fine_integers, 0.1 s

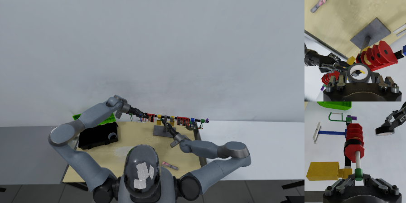R 529 -111 299, 80 59 8, -9 0 100, 18. L 516 27 382, 15 -69 -71, 83 48 -29, 52. Camera -111 -51 1242, 68 2 -74, 0 -100 -3
52897,-11069,29940,7541,15915,16703,1788,51594,2674,38167,11460,22582,-8079,5215

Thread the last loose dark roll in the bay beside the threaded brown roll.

52899,-11099,29941,7542,15911,16700,0,53807,2732,39176,13058,21354,-7432,1128
